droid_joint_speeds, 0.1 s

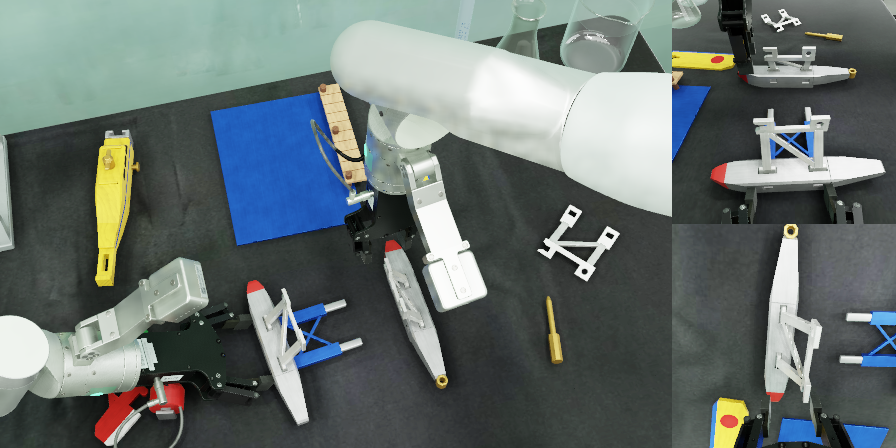R joints 94 10 -124 -51 -14 -55 46, 521 -90 63, 2 1 -100, -16 99 1, 38. L joints -67 39 105 -68 -52 -13 -40, 452 71 17, 11 -82 -56, -99 -13 0, 65. Camera 98 64 821, 51 -12 -85, -23 -97 0

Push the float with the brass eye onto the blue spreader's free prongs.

[0.01, 0.04, -0.03, -0.05, 0.31, 0.21, 0.24, 0.46, 0.00, 0.00, 0.00, 0.00, 0.00, 0.00, 0.00, 0.10]
